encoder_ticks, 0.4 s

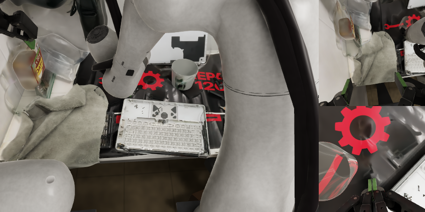R joints 32 27 -5 -126 -38 153 110, 516 11 19, 23 -23 -95, -72 -70 -1, 3. L joints 4 -62 5 -162 1 125 10, 345 269 371, 43 -1 -90, -2 -100 0, 87. Camera -125 -5 694, 64 -11 -76, -10 -99 6
2415,2355,1993,617,1611,3793,3296,3,2097,1346,2110,209,2065,3473,2160,87

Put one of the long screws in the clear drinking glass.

2406,2294,2009,598,1645,3750,3255,0,2097,1346,2110,209,2065,3473,2160,87
